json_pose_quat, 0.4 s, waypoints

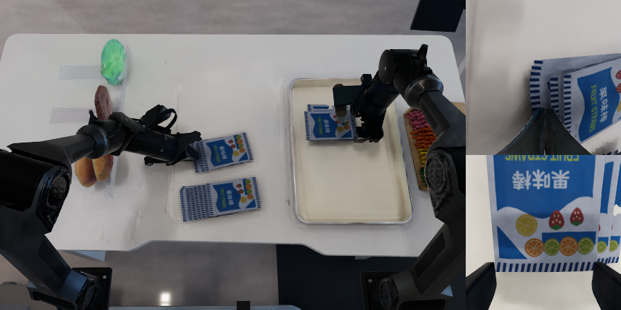R 367 -266 59, -2 7 -100, 100 0 -2, 72. L 301 107 19, 12 -56 -82, 18 -80 57, 0. Camera -25 -1 857, 36 2 -93, 1 -100 -1
{"right": {"position": [0.367, -0.266, 0.059], "rotation": [0.033, -0.705, -0.708, -0.016], "gripper": 0.072}, "left": {"position": [0.301, 0.107, 0.019], "rotation": [0.299, 0.948, 0.103, 0.032], "gripper": 0.000}}

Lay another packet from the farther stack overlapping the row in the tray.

{"right": {"position": [0.366, -0.280, 0.036], "rotation": [0.030, -0.703, -0.710, -0.008], "gripper": 0.066}, "left": {"position": [0.299, 0.107, 0.017], "rotation": [0.290, 0.952, 0.099, 0.027]}}
